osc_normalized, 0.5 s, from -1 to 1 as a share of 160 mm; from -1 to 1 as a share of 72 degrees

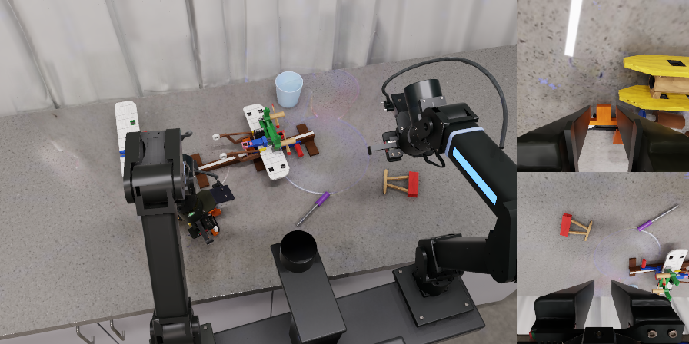R 258 -275 253, 40 -4 -91, 10 100 -1, 22. L 318 158 13, 1 -19 -98, 98 19 -3, 28. Camera -237 174 1146, 50 -14 -85, -28 -96 0

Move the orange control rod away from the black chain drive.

[0.000, 0.000, 0.000, 0.000, 0.000, 0.000, 0.51, 0.003, 0.000, 0.008, -0.001, -0.009, 0.000, 1.00]
